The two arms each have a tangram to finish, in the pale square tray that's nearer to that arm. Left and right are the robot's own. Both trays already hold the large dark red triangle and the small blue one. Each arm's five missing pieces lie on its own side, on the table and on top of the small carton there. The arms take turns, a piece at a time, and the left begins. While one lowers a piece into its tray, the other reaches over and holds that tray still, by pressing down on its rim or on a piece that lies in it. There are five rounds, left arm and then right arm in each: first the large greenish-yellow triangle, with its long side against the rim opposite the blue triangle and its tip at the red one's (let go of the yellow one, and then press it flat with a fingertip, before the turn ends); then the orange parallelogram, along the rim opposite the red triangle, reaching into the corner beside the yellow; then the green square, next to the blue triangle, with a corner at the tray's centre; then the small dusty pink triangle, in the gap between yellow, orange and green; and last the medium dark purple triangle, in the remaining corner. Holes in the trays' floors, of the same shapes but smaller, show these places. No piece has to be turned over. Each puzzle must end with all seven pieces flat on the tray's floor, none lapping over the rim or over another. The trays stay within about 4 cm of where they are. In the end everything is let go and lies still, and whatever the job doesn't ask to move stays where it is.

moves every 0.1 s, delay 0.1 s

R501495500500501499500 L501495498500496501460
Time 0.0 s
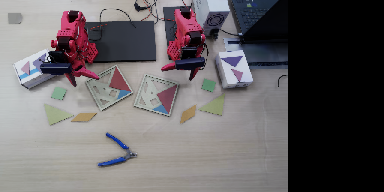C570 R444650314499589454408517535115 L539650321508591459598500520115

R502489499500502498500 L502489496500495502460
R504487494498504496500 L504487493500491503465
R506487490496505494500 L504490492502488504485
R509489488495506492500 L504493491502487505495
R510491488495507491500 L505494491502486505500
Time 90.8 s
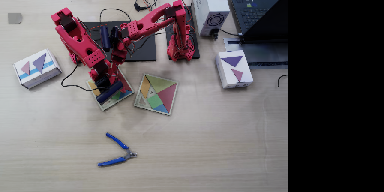C570 R472653313497600502403497524058 L473650336468594493521514597042

R501498498 L498499500
R500499499
hold
hold
hold
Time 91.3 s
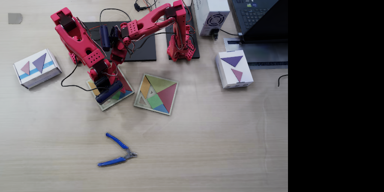C570 R472653313498600501403498524058 L473650335467594493521515597042

hold
R500491500499502499500
R500482499499505499500
R498478496498511498500
R497478494497515497500
R496482493496517496500 L503494493499498500500
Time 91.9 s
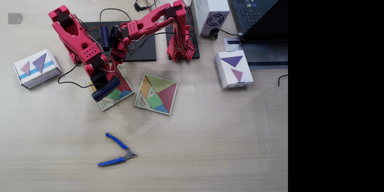C570 R471645312500600499406500535058 L473650335467594493521515597042

R496486493496518496500 L506488486499496500500
R496489494496517496500 L514489477499490499500
R496491494496516496500 L521493472500487498500
R497495496498512498500 L518497479500490497500
R497497496498511498500 L519499481501490497500
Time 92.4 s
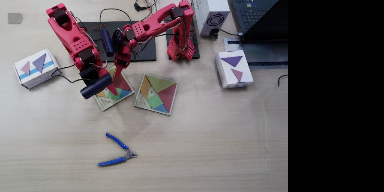C570 R469640308505600492419508557058 L477644327467593487507516598042

R496497495497514497500 L523497476500487498500
R496498496498512497500 L522497478500488498500
R496498496498512497500 L523499481501489497500
R496498495497514496500 L527498478501486497500
R497499496498512497500 L523499483501489497500
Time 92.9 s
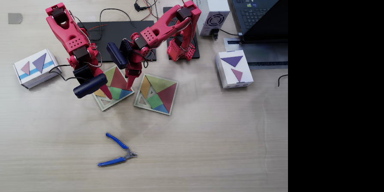C570 R467638306507599486433515573058 L487642315472594480486516598042

R496500497499512497500 L524499485501489498500
R495499496498515496500 L529498482501486498500
R495500497498511497500 L524499486502488498500
R496500497498511497500 L524500489502489498500
R494501496498515496500 L530499487502486497500
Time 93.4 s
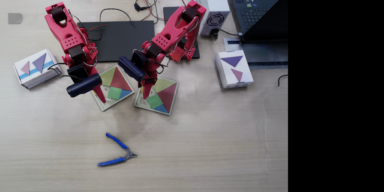C570 R465637304509598480451522585058 L499641307479595475466516593042

R496501497498512497500 L524500490502489498500
R496501497498512497500 L524500492502489498500
R494501495498515495500 L532499490502485498500
R495502497499511497500 L524500494502489498500
R496503497498511496500 L524500496503489498500
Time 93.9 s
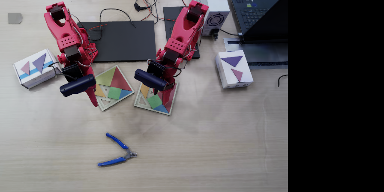C570 R462637301511596474473528592058 L513639301487595473446516582042

R494503496497515495500 L532500495504485498500
R495503498499511497500 L523500497502489499500
R496504498499511496500 L522498498501489499500
R494505496497516494500 L531497496501485499500
R495504498499511497500 L523498497501489499500
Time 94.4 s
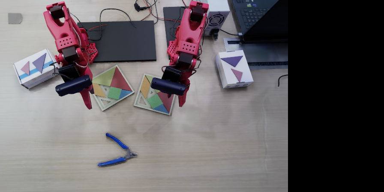C570 R459638299511594467496533594058 L526639299495596474429515569042

R496506498499509497500 L522499500502490499500
R494509497498513495500 L531498501503485499500
R493515499499513496500 L537499503504481499500
R495518500500510497500 L536501505505482500500
R497518501501506498500 L535501508505482500500
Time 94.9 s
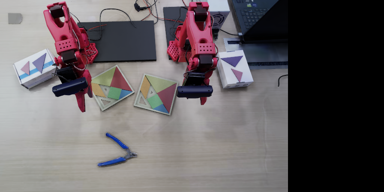C570 R456642298511591461517537591058 L541638299502597477413513548042

R499516502501503499500 L534500510505483500500
R499511502 L533500511504483501500
R500505502 L533501512504482501500
R500503501 L532501515505482502500
R500503501 L531501517505482502500
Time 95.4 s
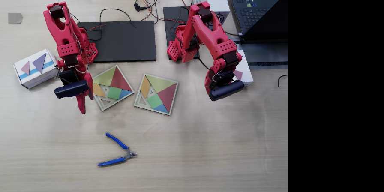C570 R456646298511591459521538590058 L561638305508599487402510515042

R500502501 L529501519504483502500
R500502502 L529502520504483503500
R500502502 L528503521504482503500
L526503523504482503500
L514502515503490503500
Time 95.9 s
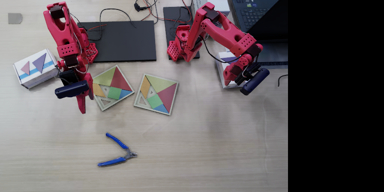C570 R456646298511591460522537590058 L574639314507600495401506487042

L511503513502492503500
L514504516503490503500
L513504515502490503500
L510505511501493501500
L508506510501494501500
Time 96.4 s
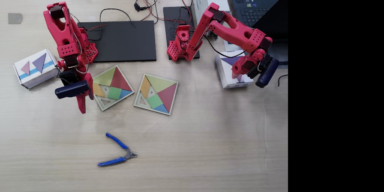C570 R456647298511591460522537590058 L581640321504600499404503471042

L507506509501495501500
L506505506501496501500
L503506504
L500507503
L499508503501500501500
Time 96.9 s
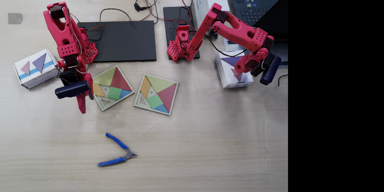C570 R456647298511591460522537590058 L584642324504600499406503465042

L498509503
L499506502
L498505503
L498503503
L499502502
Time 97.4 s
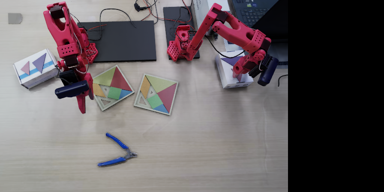C570 R456647298511591460522537590058 L583645324503600499406503465042

L499502502
L499501502
L499501502
L499501502
hold
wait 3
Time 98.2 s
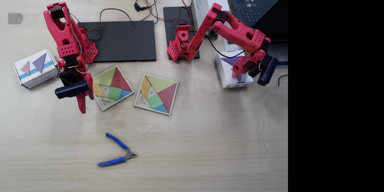C570 R456647298511591460522537590058 L583645325503600500406503465042

L500499499500500500480
L501498499500500500480
L502498499499500499486
hold
hold
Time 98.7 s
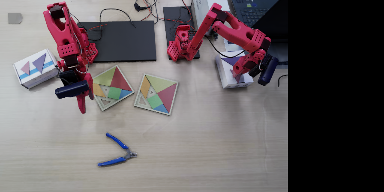C570 R456647298511591460522537590058 L584645325504600499407503465025

hold
L501499499500500500506
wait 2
R504499499498501498483
R508498498496502495483
R516498498494504492488
R520499498493505488500
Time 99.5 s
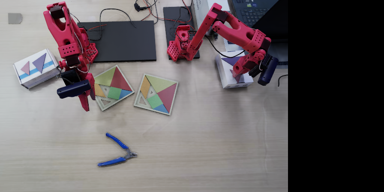C570 R458647297514589457527538589043 L584645325503600500407503465025

R523500499493505486500
R524501500495505485500
R525501502496504484500 L495493496
R525501503497504484500 L491485492500501501500
R522501504498503485500 L485484482500505500500
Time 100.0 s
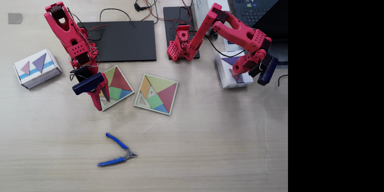C570 R470646297532577445546538580042 L582644325500600501406501465025

R518501504499503487500 L480486474499507499500
R515501504500502489500 L480490476499508499500
R514501504500501490500 L478493479499507499500
R515502505500501489500 L473496480499508500500
R515502505501501489500 L470497480500509500500
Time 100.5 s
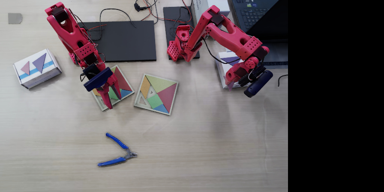C570 R479646299547567442558526577042 L572639313500600501403501476025

R509501503501500494500 L482498488500505500500
R509501504501500493500 L480499489499505499500
R514501505501501489500 L471500486498507499500
R515503507502500489500 L466500483498510499500
R509502505502500494500 L481500490498505499500
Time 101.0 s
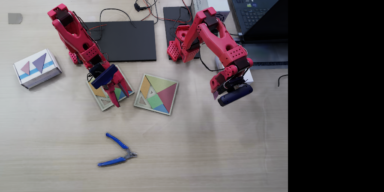C570 R486648301558558443563513577042 L557638305501600501401501490025

R508502503501500494500 L480501494498505500500
R513501504501500490500 L470502494499507500500
R515501505501499489500 L463502493499509500500
R509500502501499493500 L478501496499505500500
R507502501500500496500 L478502500499506500500
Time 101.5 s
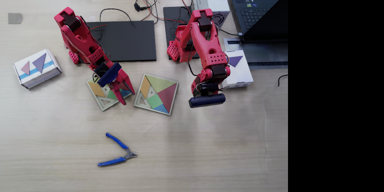C570 R490650304564553445564503577042 L545639302501600500400501499025

R507504501500500495500 L469504501499507500500
R508506503501499494500 L463505502499509500500
R506503501500499496500 L478503501499505500500
R504502500 L479504504499506500500
R503502499 L471506508499507500500
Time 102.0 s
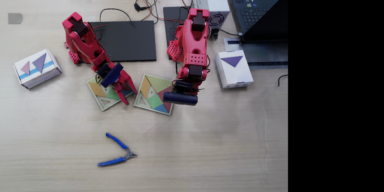C570 R492653305568550446563498577042 L532641303500600500400500510025

R502504500 L465507511499509501500
R502501499 L479504506498505501500
R499504501501500501500 L481506509499505500500
R497507504503500504500 L477508513499506500500
R495509505504500505500 L476509514500508500500
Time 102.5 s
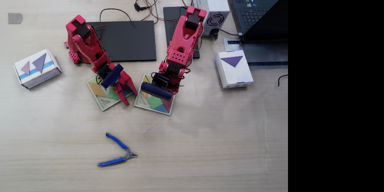C570 R492654305568549446563498577042 L519644307500600500402500520025

R496507504503500504500 L485505509499505500500
R498505503502500503500 L489506507499503501500
R498505503502500503500 L490509507499503500500
R497506503502500503500 L491509507
R498505502502500503500 L492507506500502500500
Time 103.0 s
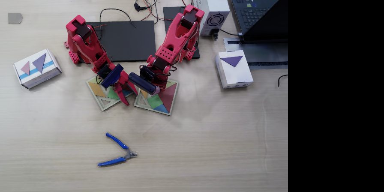C570 R492654305568549446563497577042 L512648311500600499404500527025

R498505502502500503500 L493506505
R498505502502500503500 L496504504
R498504502 L498504502
R498504502 L499506501
R499503502 L499508501
